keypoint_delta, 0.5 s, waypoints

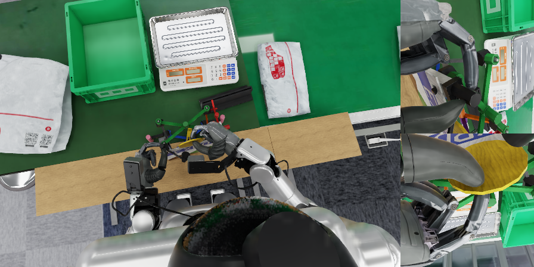R -24 723 139, -68 73 -7, -27 -15 95, 3, tips 60 147 90, 64 134 128, 26 100 80, 23 99 84, 8 124 87. L -115 729 123, 69 1 72, 70 -26 -67, 12, tips 37 -138 101, 22 -133 143, -11 -109 87, -17 -111 85, -26 -133 88. Camera 1008, 0 98 22, 100 0 0

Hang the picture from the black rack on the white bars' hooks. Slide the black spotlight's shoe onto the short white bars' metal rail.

R499500500508505480497499518t504495510i502506502r500500500 L501500500513495487486505512t503505512i501496502m500500500
